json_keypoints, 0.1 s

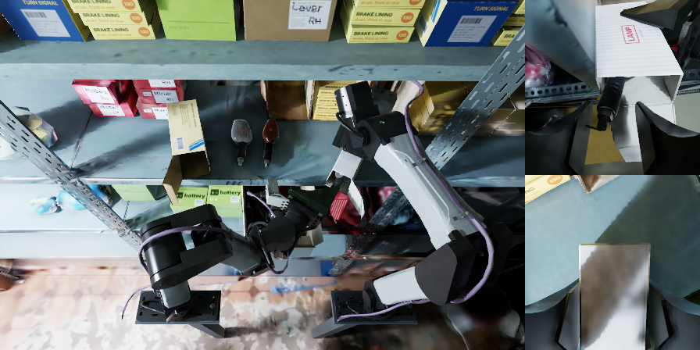R 349 -204 55, 62 -34 -70, -49 -87 0, 55. L 233 -130 14, 84 -54 8, -13 -5 99, 46. Camera -119 41 679, 52 -1 -85, 0 -100 1
{"right": {"points": [274.7, -162.9, 139.6, 367.5, -171.3, 55.2, 330.9, -236.9, 54.9]}, "left": {"points": [132.1, -64.9, 4.6, 228.5, -131.4, 46.4, 236.9, -127.8, -18.5]}}

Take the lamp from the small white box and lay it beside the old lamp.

{"right": {"points": [276.5, -162.0, 138.6, 360.0, -190.0, 55.1, 342.4, -220.5, 55.2]}, "left": {"points": [132.3, -65.5, 3.1, 228.9, -132.3, 44.1, 237.2, -127.9, -20.8]}}
